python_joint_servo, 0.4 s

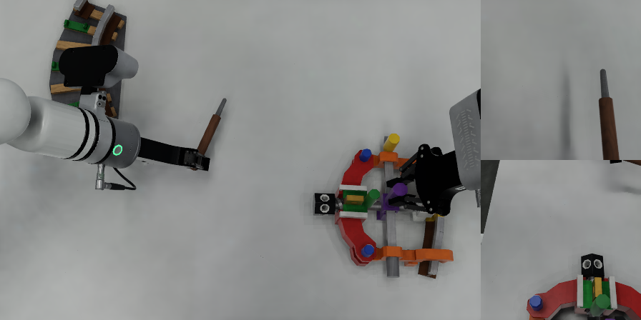R joints 38 73 43 64 -65 59 -90, 326 -196 98, -1 52 -86, 100 1 0, 18. L joints -43 -92 -44 -60 -99 43 181, 379 73 68, 14 -56 -81, -27 -81 52, 13. Camera 110 14 790, 35 0 -93, 0 -100 0
right.servo_j([0.655, 1.280, 0.747, 1.108, -1.138, 1.031, -1.565])
right.gripper.move(0.018)
left.servo_j([-0.755, -1.602, -0.775, -1.051, -1.733, 0.758, 3.162])
left.gripper.move(0.013)

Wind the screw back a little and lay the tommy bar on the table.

right.gripper.move(0.000)
left.servo_j([-0.807, -1.573, -0.715, -1.068, -1.643, 0.776, 3.303])
left.gripper.move(0.000)
